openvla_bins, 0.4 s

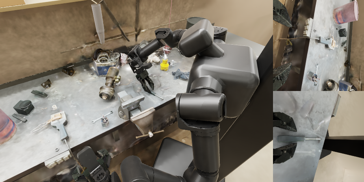R 114 -4 1153, 52 82 25, -61 56 -56, 36. L -223 305 676, -54 0 84, 74 -48 47, 95. Camera 826, -1 -72 -70

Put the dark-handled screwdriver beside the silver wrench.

130 134 130 128 128 128 0 128 128 128 128 128 128 255
